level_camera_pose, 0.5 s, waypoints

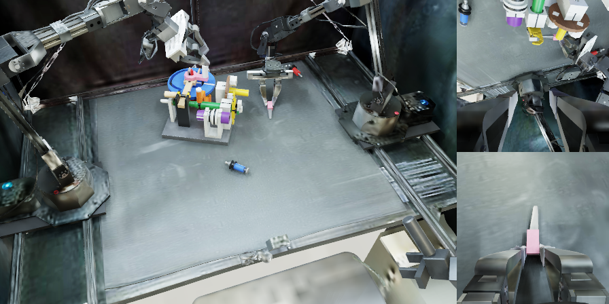R 138 850 997, 2 83 -55, -100 0 -4, 15. L -62 565 846, 60 79 13, -2 -14 99, 34. Camera 864, 0 74 67, 100 0 0
R534713499502583445400500496015 L485641461560579513498486599034

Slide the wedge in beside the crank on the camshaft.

R534699499502584445400500496000
